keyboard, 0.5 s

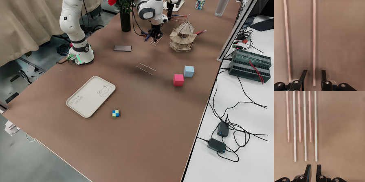R 143 793 1117, 5 100 9, 88 0 -48, 13. L 336 843 1570, 10 99 -4, -37 1 -93, 27. Camera 858, -2 81 58, 100 2 0

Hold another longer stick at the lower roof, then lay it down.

L> a1 s1 x1
